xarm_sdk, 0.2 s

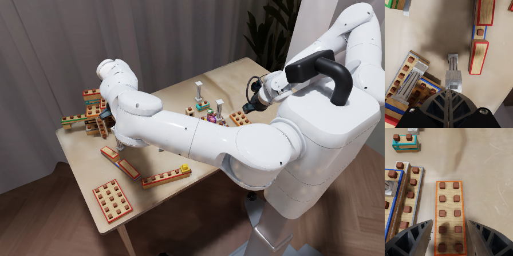R 383 -209 111, 51 -7 -85, -15 -99 -1, 42. L 592 318 184, 24 4 -97, -25 97 -2, 0. Camera -238 542 957, 57 -40 -71, -58 -82 0
right.set_servo_cartesian([383.2, -208.6, 110.7, -179.4, -31.3, -9.1])
right.set_gripper_position(409)
left.set_servo_cartesian([592.0, 317.8, 183.5, -178.9, 14.1, -165.2])
left.set_gripper_position(0)

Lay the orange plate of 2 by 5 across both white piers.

right.set_servo_cartesian([383.6, -211.6, 96.5, -179.9, -30.8, -8.6])
right.set_gripper_position(419)
left.set_servo_cartesian([595.8, 319.2, 180.0, -179.5, 14.1, -165.0])
